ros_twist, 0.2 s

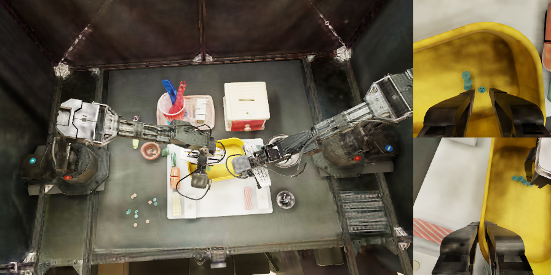R -76 -91 51, -12 54 -83, 97 26 2, 5. L -11 27 26, 1 4 -100, 17 98 4, 20. Camera -289 27 976, 36 -2 -93, -6 -100 -1

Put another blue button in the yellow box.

right_twist: {linear: {x: 0.000, y: 0.000, z: 0.000}, angular: {x: 0.00, y: 0.00, z: 0.00}}
right_gripper: {position: 0.000}
left_twist: {linear: {x: -0.012, y: 0.011, z: 0.086}, angular: {x: 0.01, y: 0.00, z: 0.05}}
left_gripper: {position: 0.019}
